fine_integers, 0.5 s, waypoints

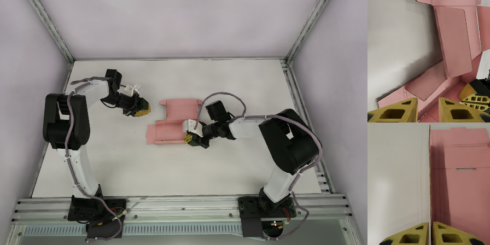R 260 -21 40, -2 80 -60, 100 1 -1, 1. L 382 144 72, -1 -76 -65, 2 -65 76, 15. Camera -112 -5 852, 49 -1 -87, -2 -100 0
25991,-2136,4011,-16527,-16665,-8188,110,38221,14407,7181,22789,167,-157,1517

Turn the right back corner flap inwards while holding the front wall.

25995,-2132,4018,-16517,-16665,-8200,0,40748,12382,3785,21891,251,201,0
